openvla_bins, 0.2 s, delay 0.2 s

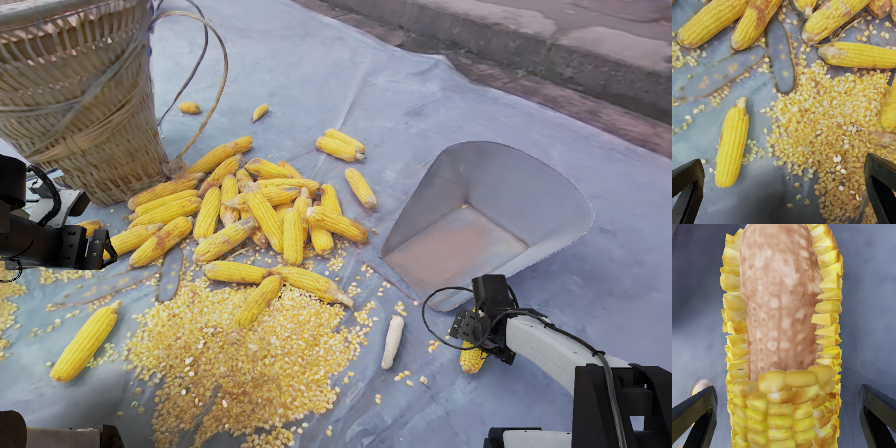R 334 265 820, 20 38 90, 86 37 -34, 87. L -446 57 620, -3 28 96, 100 1 3, 98. Camera 798, 2 -70 -72

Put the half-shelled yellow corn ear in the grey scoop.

128 128 128 128 128 128 210 128 128 128 128 128 128 255
